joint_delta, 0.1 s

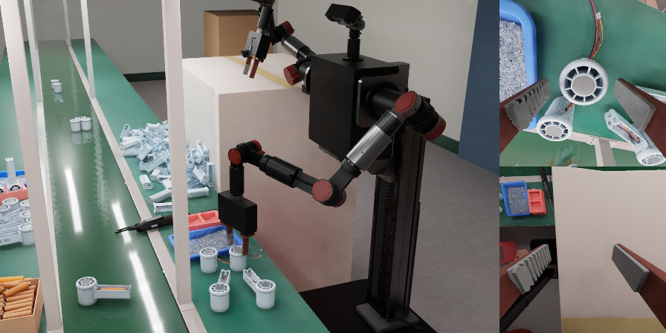R joints 69 16 -7 -114 123 122 50, 184 -480 483, 31 0 -95, -1 -100 -1, 70. L joints -129 -98 147 -73 -29 101 105, 447 143 77, 0 0 -100, -30 95 0, 70. Camera 943 1615 903, -32 -88 -34, -94 34 0

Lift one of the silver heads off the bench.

L500498501507501498501501
